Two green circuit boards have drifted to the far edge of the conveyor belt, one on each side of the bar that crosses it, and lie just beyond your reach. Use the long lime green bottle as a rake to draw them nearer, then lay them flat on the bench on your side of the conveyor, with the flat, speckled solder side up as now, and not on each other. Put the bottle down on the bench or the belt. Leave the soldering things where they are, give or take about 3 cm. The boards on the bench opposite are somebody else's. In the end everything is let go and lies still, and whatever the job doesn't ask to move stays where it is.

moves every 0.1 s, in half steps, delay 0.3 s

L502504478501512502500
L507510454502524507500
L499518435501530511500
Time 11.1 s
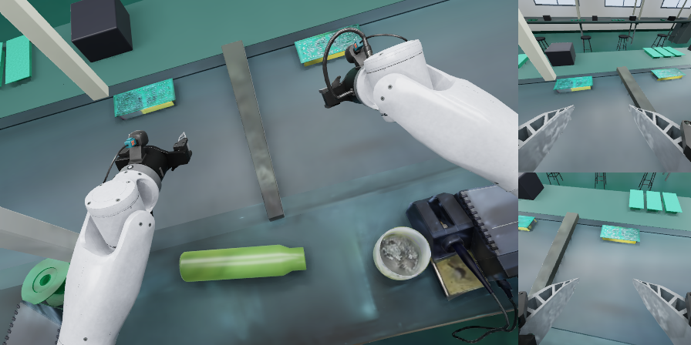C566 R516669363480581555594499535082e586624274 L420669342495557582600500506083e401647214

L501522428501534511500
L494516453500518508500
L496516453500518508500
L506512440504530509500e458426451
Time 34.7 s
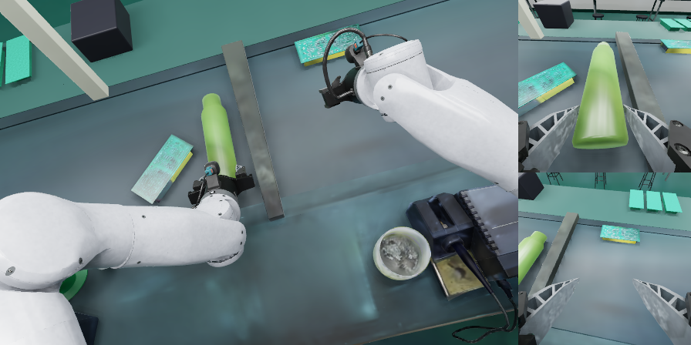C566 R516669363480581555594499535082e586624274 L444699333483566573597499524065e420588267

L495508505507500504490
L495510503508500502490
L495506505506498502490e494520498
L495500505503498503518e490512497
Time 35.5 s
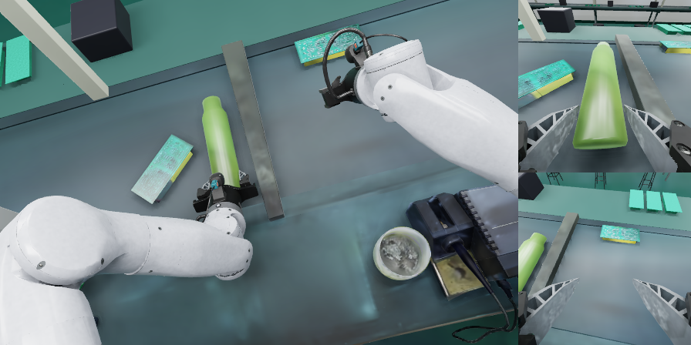C566 R516669363480581555594499535082e586624274 L444704332481561577597500524074e422595268

L495498505
L497498503
hold
hold
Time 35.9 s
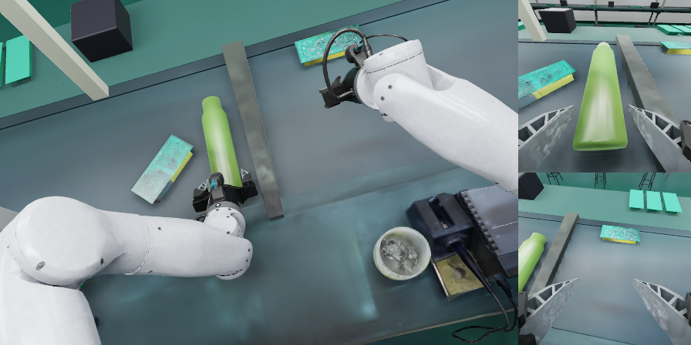C566 R516669363480581555594499535082e586624274 L444704332481560577597500524082e421595268

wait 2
L491466502492508500500
L482432503485514502500
L461414512484516504500
L453422512481520503500
L445452512478522504500
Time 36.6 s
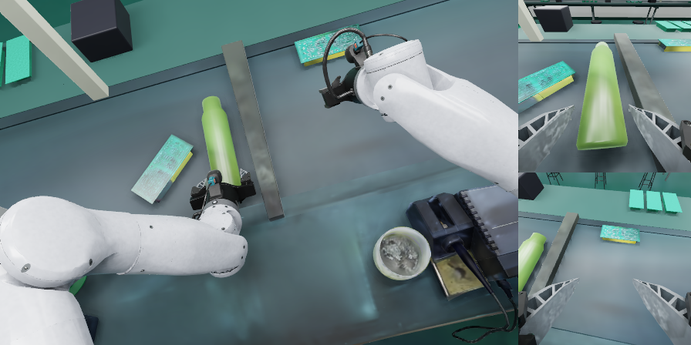C566 R516669363480581555594499535082e586624274 L443700332484564575598501520082e419590266

L444478514478522504500
L438496514478522506500
L435500517478522506500
L436502515476522506500
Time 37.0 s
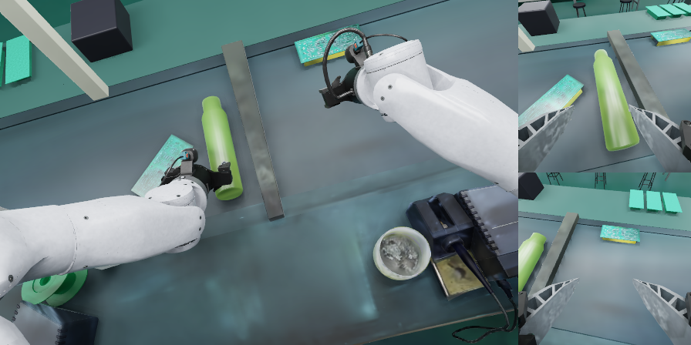C566 R516669363480581555594499535082e586624274 L435689333494575565600505503082e411574259

L435502517476522506500
L435502517478522506500
L437506516478522506500
L438508514476524506500
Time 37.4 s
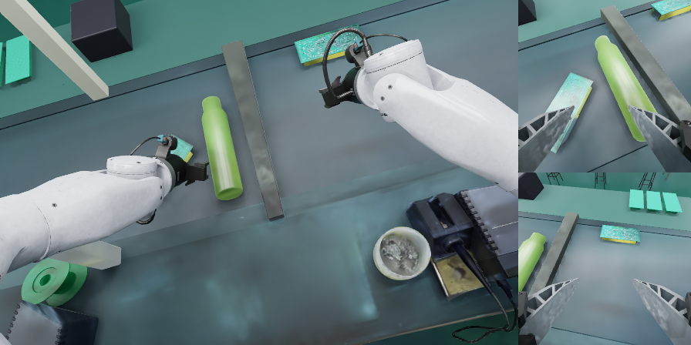C566 R516669363480581555594499535082e586624274 L424690335502587550598507483082e410572257

L440508514478522506500
L462506510488512505500
L471506508489512503500
L472506505484514504500
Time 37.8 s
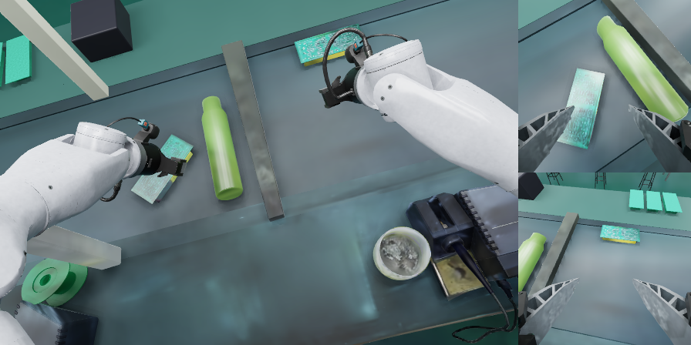C566 R516669363480581555594499535082e586624274 L412691337507594533593505465082e412576260

L466506509488512505500
L478506506491510504500
L478506504491508504500
L484504504493508502500
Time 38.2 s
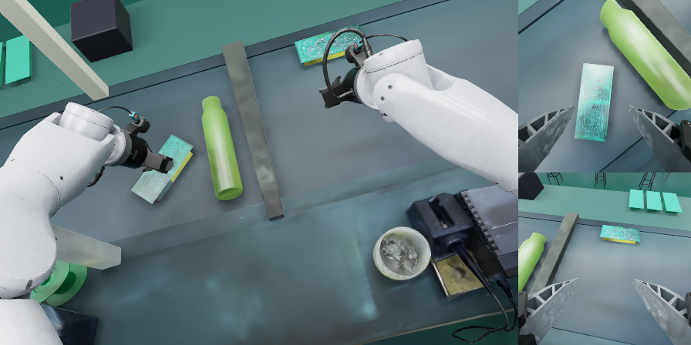C566 R516669363480581555594499535082e586624274 L405692339508597523589503455082e415583264

L484504504495506503500
L487504503493506502500
L489504503493506502500
L488504505493506502500
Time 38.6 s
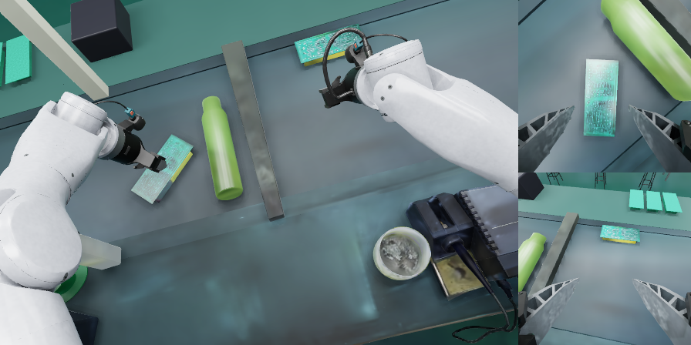C566 R516669363480581555594499535082e586624274 L401692339508598516587501450082e417589266

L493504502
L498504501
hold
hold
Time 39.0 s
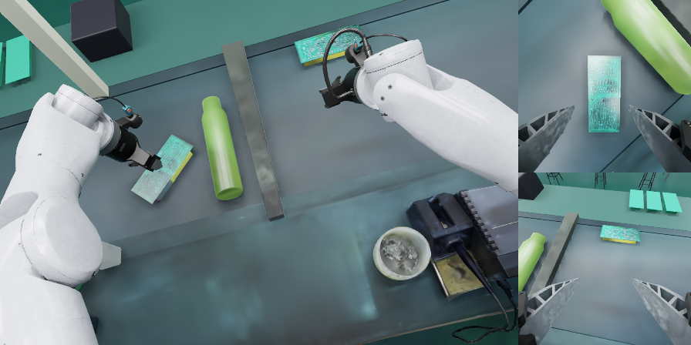C566 R516669363480581555594499535082e586624274 L398693340508599511585500447082e419596267

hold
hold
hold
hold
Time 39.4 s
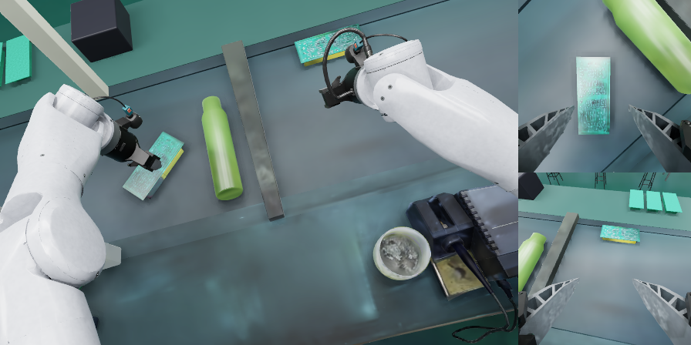C566 R516669363480581555594499535082e586624274 L398693340507599511585500447082e419597267

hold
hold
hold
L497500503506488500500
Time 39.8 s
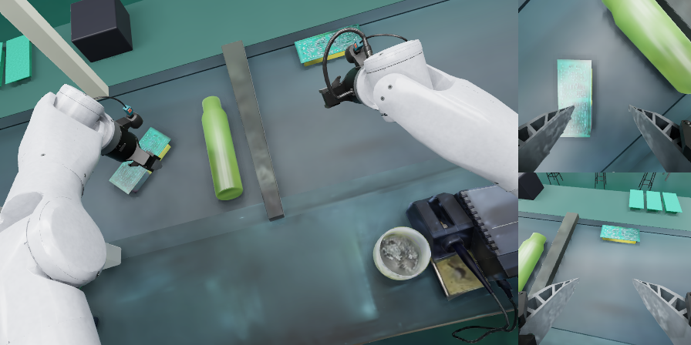C566 R516669363480581555594499535082e586624274 L398693340507599511585500447082e419597267

L495502505510476501500
L492500498510468501500
L492500500512466501500
L494500500515466500500
L494500500515464500500
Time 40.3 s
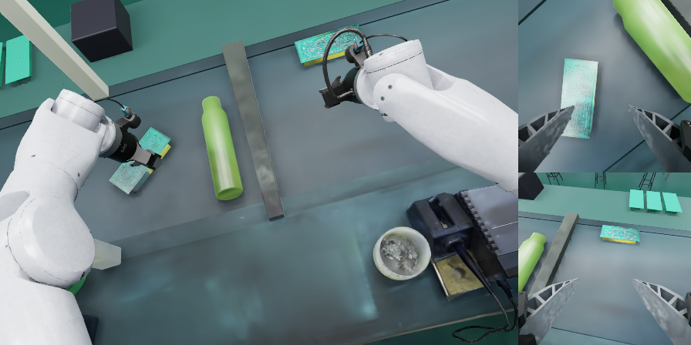C566 R516669363480581555594499535082e586624274 L397693341504598517590504457082e417592266

L494500498513464499500
L494500500512466501500
L491502502514466502500
L491504502515464500500
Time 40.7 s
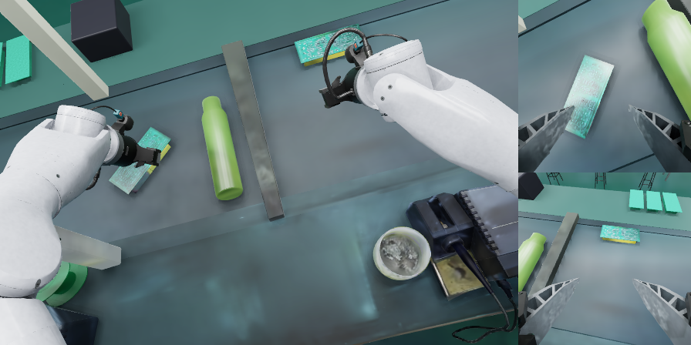C566 R516669363480581555594499535082e586624274 L395694342496596528598509483082e413586263

L487504501515464500500
L486504504514466502500
L479506507514466502500
L475508508512464501500
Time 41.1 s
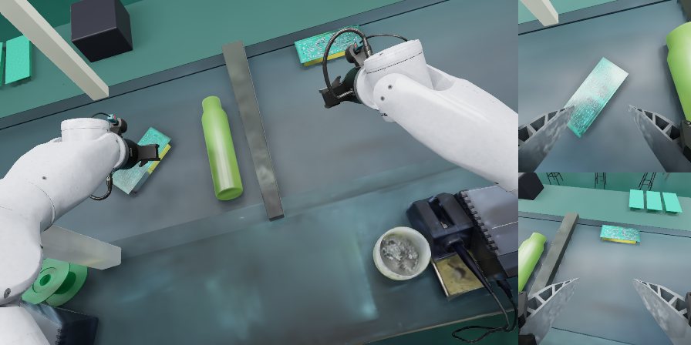C566 R516669363480581555594499535082e586624274 L392694343485592536599512510082e410584261

L469512506512464501500
L466510511514466502500
L462512510514464502500
L461510512516464502500e487544494
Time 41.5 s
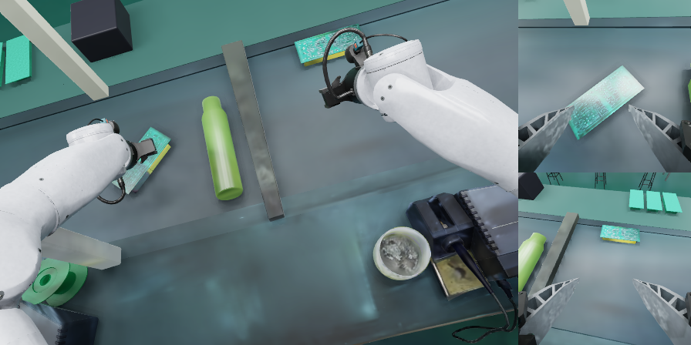C566 R516669363480581555594499535082e586624274 L387695344473588539592511537082e409586260

L463512513514464502500e487550494
L464514511515462500500
L461514512514464502500
L465514513514466502500
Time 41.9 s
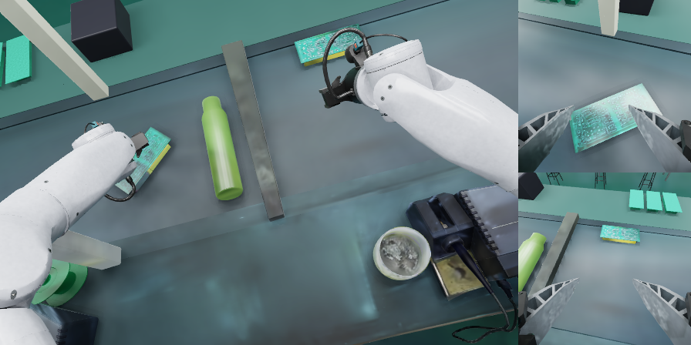C566 R516669363480581555594499535082e586624274 L380696347460583540579509560082e408592261

L472518511512472501500e510558501
L479524509510478501500e511562499
L487538503505486497500
L491544502
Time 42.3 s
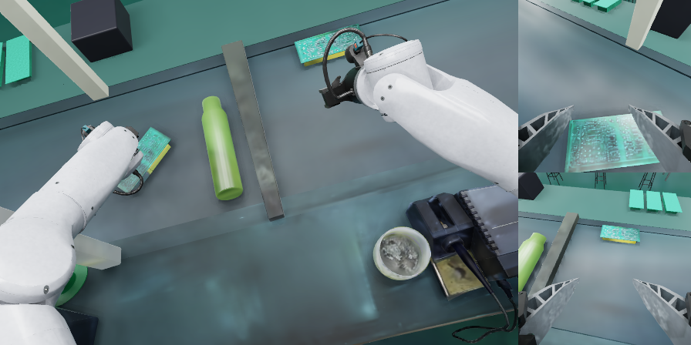C566 R516669363480581555594499535082e586624274 L372698350449578537561503579082e410602262

L498544501
L501542498499500498500
L518524486493500488500
L534508476489498480500e472490488
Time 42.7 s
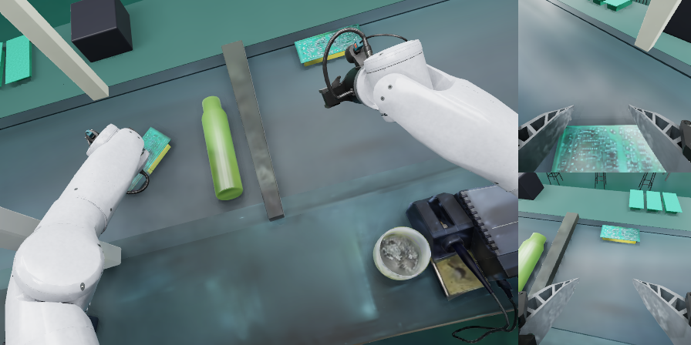C566 R516669363480581555594499535082e586624274 L369705351447577535555500583082e414612262

L537500473486498477500e465486484
L543504473487498473500
L545506471486500475500
L548508470486502477500
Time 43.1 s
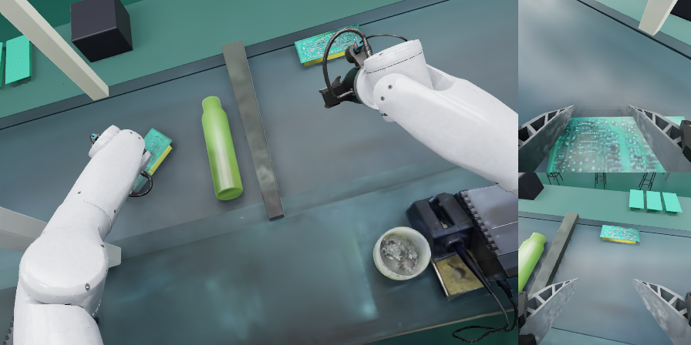C566 R516669363480581555594499535082e586624274 L373709348453583530555501583082e414615261

L533508480492502485500
L530510481493500488500
L533510478491500487500e489514489
L535512479489502487500e489516487
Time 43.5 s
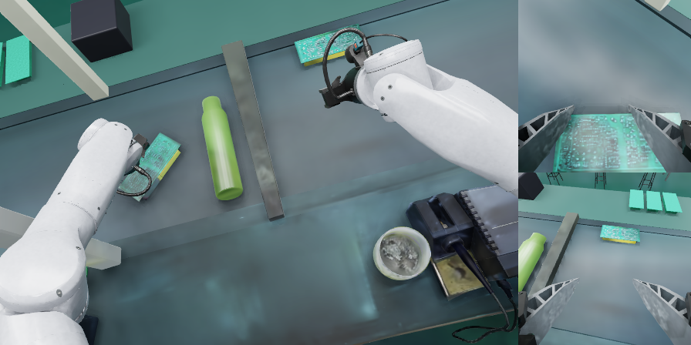C566 R516669363480581555594499535082e586624274 L381708343466591523555500584082e410612260

L525514484495500488500
L521512485496500491500
L521510485494500490500
L521508485494500492500
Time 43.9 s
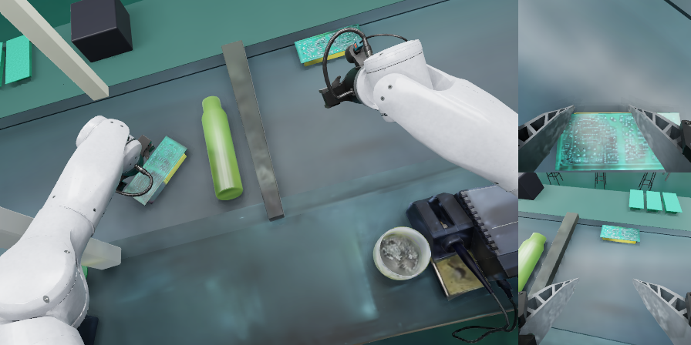C566 R516669363480581555594499535082e586624274 L385708340472594518555500584082e408613258

L516508486496500493500
L518508486496502493500
L516508486494502492500e496516493
L513506491495500495500e498516493
